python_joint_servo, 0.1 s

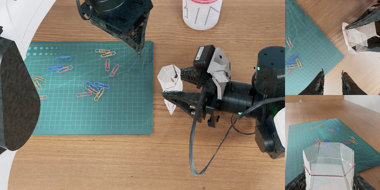R joints 13 123 40 63 -56 -15, 369 -17 70, 32 93 -19, 94 -33 -2, 48. L joints -21 128 126 -87 17 19, 396 54 164, -7 -28 -96, -62 -74 26, 22. Camera -22 7 715, 50 5 -87, 4 -100 -3
right.servo_j([0.229, 2.143, 0.702, 1.106, -0.977, -0.260])
right.gripper.move(0.048)
left.servo_j([-0.360, 2.229, 2.207, -1.511, 0.292, 0.339])
left.gripper.move(0.022)

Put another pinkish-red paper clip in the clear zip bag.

right.gripper.move(0.043)
left.servo_j([-0.278, 2.262, 2.171, -1.496, 0.214, 0.601])
